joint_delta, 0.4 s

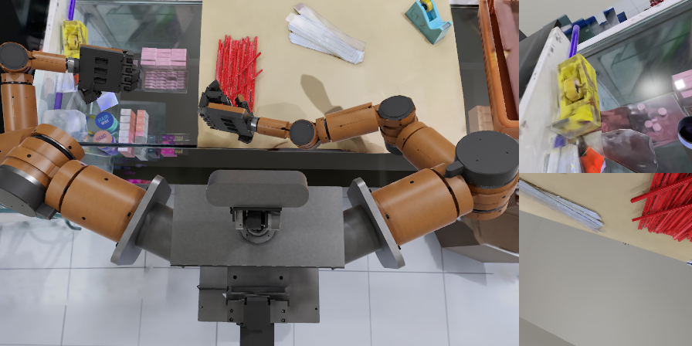R joints 152 -97 -5 66 -34 -25 -162, 381 101 83, 93 -20 -31, -31 -88 -36, 56, tips -96 -73 150, -108 -131 154, -83 -147 151, -37 -90 42, -19 -109 35. L joints -71 -43 -136 92 -120 -96 -61, 449 477 66, 50 29 -82, 50 -87 0, 47, tips -95 75 148, -100 121 151, -77 140 149, -37 90 43, -19 109 34. Camera -146 -6 1270, 22 1 -98, 1 -100 0

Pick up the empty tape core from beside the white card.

R500500500500500500500499t500500500i499499500m500500500r500500500l500500500 L456519566385514490586499i500500499m500500500r500500500l500500500
